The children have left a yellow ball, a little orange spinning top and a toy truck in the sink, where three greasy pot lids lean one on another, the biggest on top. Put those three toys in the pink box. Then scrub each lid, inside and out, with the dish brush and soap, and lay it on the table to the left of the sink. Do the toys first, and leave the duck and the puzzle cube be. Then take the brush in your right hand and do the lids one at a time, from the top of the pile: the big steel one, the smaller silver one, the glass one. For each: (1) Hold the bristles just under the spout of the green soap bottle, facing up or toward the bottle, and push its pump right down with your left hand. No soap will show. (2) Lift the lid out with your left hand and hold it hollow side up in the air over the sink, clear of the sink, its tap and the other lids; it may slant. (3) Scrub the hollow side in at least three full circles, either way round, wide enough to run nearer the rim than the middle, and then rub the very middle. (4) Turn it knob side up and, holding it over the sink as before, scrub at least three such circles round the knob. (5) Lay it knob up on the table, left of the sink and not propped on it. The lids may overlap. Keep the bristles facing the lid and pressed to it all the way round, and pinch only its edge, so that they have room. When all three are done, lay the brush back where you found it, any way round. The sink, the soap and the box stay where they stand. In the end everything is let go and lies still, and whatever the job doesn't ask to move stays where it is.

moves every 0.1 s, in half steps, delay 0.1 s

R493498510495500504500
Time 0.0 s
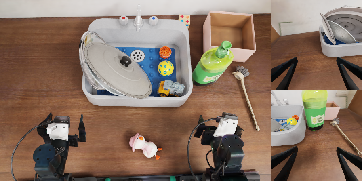C568 R568691299512546588599501486100 L441683300501529596599510496099

R486494519488500506500
R459464554486498512495
R439420587491496516495
R415402619486496515492
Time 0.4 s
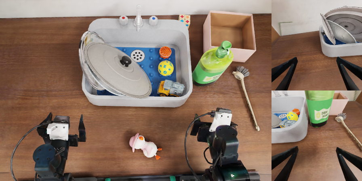C568 R563693303507557582600502490097 L441683300501529596599510496099

R404410633480496513494
R400432642475498506492
R400446645475498504495
R408462648473498502492
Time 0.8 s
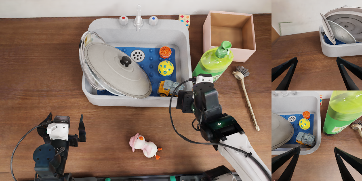C568 R547685323500573569600504496087 L441683300501529596599510496099

R413472655473496502494
R436482667478496503492
R453486675481494506495
R470488663488494506493
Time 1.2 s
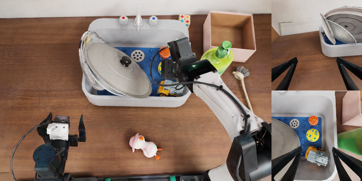C568 R534685349501586551600501497077 L441683300501529596599510496099

R481488654494492505500
R482494604495494504500
R483504565497494500500
R489500532
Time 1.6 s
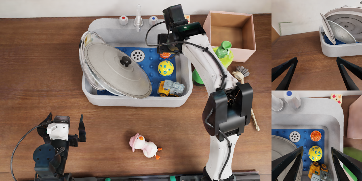C568 R532687369501590544600501497072 L441683300501529596599510496099

R493492520
R495486514
R495486514
R495486514
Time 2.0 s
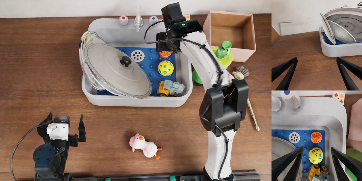C568 R532689371501591542600500497072 L441683300501529596599510496099

R495486514
R496492509
R496498505
hold
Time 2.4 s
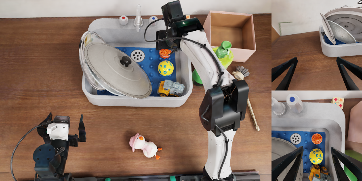C568 R531687373500590544600501499072 L441683300501529596599510496099

hold
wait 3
R502524494496502499500
R504548488491502498500
R503584490491502498500
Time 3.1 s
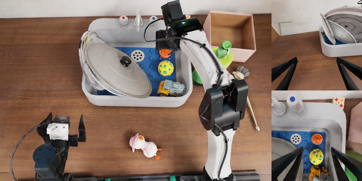C568 R531687373500590544600501499072 L441683300501529596599510496099

R502618491491502498500
R502626497491500498500
R505618504491500498500
R502584514496500499500
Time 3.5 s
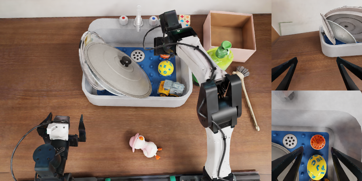C568 R530700374500590544600501499072 L441683300501529596599510496099

R504558521500502500500
R508538516
R506520515
R504506511504502501460
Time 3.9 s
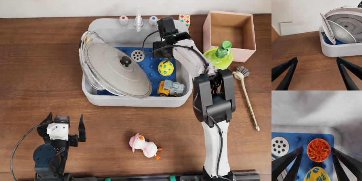C568 R530711377500591542600500499072 L441683300501529596599510496099

R503500510504500501460
R502498507504500501460
R504498505502500501460
R504500505502502501460
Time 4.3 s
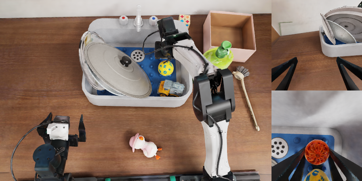C568 R530712377500591542600501499051 L441683300501529596599510496099

R501478506504502501490
R497458508506502502490
R488424503510502503490
R480392497510502503490
R490362493510502503490
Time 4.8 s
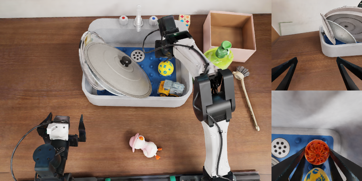C568 R530711378500591543600501499051 L441683300501529596599510496099

R494330501516500502490
R526328522522500501490
R559344535523498500490
R602392554522498497490
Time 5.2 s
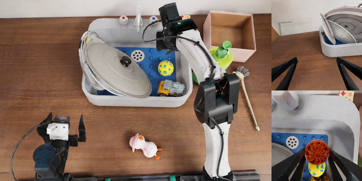C568 R530696377500591541600500499051 L441683300501529596599510496099

R637430568521498496490
R647454571522498497490
R644478569521496498490
R636498563518492499490
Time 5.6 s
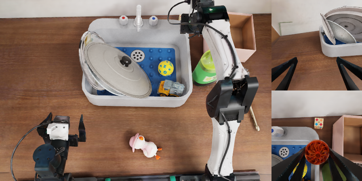C568 R555680390503584555600500496051 L441683300501529596599510496099

R634500559520492500490
R640498553524492501490
R644494549527494501490
R636494543528494499490
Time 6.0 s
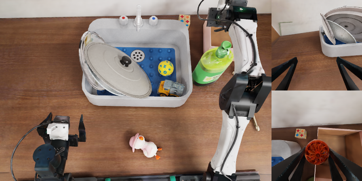C568 R582681400504576565600500494051 L441683300501529596599510496099

R624496538528496499490
R581498526520496500490
R547500518513498500490
R514496511507498500490
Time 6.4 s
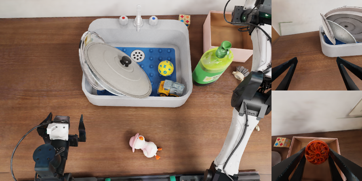C568 R605682405507566574600500491051 L441683300501529596599510496099

R493490510507496500490
R488488509504496501490
R489494504
R488494503
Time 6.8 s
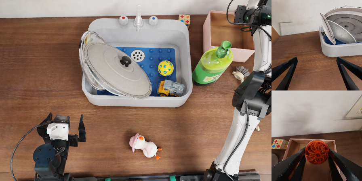C568 R607681406507564576600500491051 L441683300501529596599510496099

R489498502
R490498503
R492498501
R492498501
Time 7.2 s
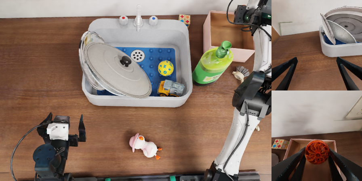C568 R606681406506564577600500492051 L441683300501529596599510496099

R494500501
R496502499
R500500500
hold
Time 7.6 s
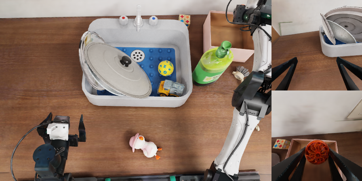C568 R605680407505564577600501493051 L441683300501529596599510496099

hold
R497522500499498502490
R496544499495496504490
R493576500491494506490
R493610500484494508490
R497628500480496507490
R503628502482500504490
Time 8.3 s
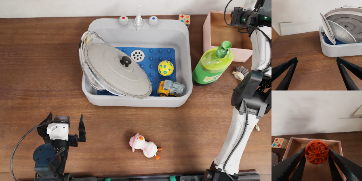C568 R604685408503565576600502495051 L441683300501529596599510496099

R506618499488502503490
R506604499492502501490
R505586496493502502490
R505586494490502503490
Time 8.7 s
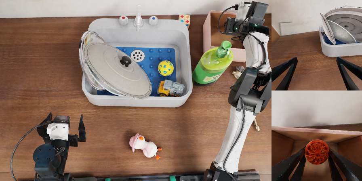C568 R604705409501570572600504495051 L441683300501529596599510496099

R504572491492502501490
R504554491494502501490
R504534491496502502514
R504528491494502501512
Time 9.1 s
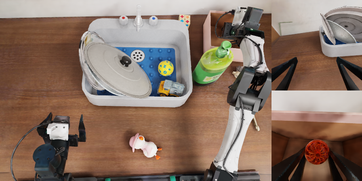C568 R604712409500571570600504495051 L441683300501529596599510496099

R503528490494502501510
R504528491
R503528490
R504528491
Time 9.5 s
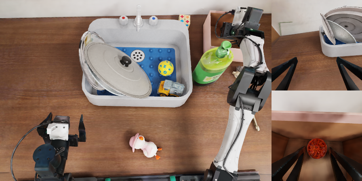C568 R604712409500571570600504495062 L441683300501529596599510496099

R504506491497502500500
R505480494500502500500
R505434496507502498500
R506392499510502497500
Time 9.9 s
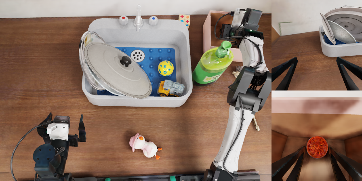C568 R604714408500572569600504495062 L441683300501529596599510496099

R504348495514502495500
R506296502523502492500
R479270502524504491500
R448272493522506491500
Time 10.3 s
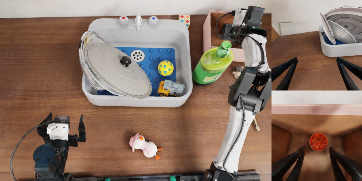C568 R603708405499575566600505495062 L441683300501529596599510496099

R407318470504508491505
R379366448489508492505
R366412431477510490506
R369438424474510488500
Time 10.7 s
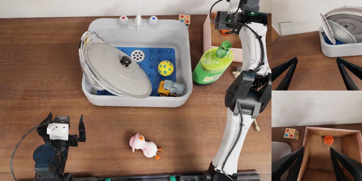C568 R586687399500578562600502497067 L441683300501529596599510496099

R377446417475512486505
R381444415481512486500
R383444409484510488505
R385446403486510489500
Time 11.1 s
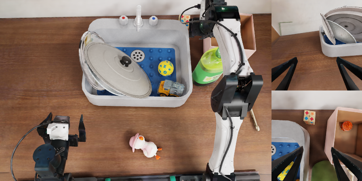C568 R563687387503589546600497499072 L441683300501529596599510496099

R390458390484510495506
R394468382484510498500
R406474382485508504505
R416476386488506506500
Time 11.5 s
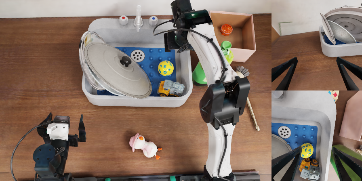C568 R541688369506595530600493503079 L441683300501529596599510496099

R451472425495504506500
R476468462501502506500
R497464488505504506500
R506464492506504505500
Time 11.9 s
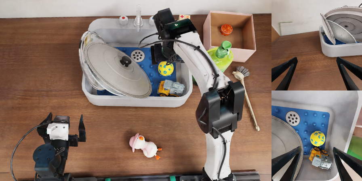C568 R529690356504598522600494505081 L441683300501529596599510496099

R507464490508504503500
R506462492508504503500
R505458496508504503500
R506456499509504504500
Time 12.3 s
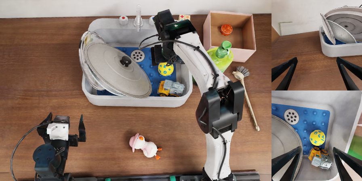C568 R529691355505598521600494505081 L441683300501529596599510496099

R506460499509504504500
R504472498506502502500
R504490498
R504506498
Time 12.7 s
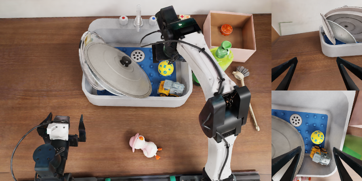C568 R529684355503597526600496504081 L441683300501529596599510496099

R504510498
R503510500
R501510498
R501510498
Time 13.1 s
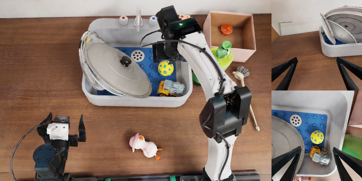C568 R529684355503597526600496503081 L441683300501529596599510496099

R500508500
R500510500
R500508500
R500508500
R500508500
R501520498
R501534496
R500564500
R502582504
R505596506498500499500
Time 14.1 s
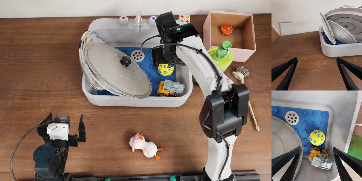C568 R529693354503597524600496503081 L441683300501529596599510496099

R507602510
R506588519
R506576515
R505546514
